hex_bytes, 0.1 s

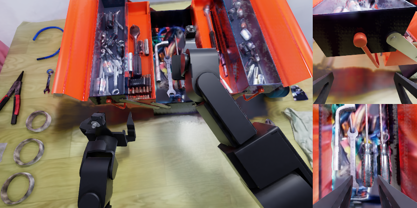R 91 414 303, -3 86 51, 100 1 4, 41. L -133 450 156, 1 37 93, 100 1 -1, 99. Camera 556, 0 92 40, 100 0 0

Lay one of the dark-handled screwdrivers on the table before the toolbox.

7F27F681A7FB7EE7FF97D80080080080080080001F
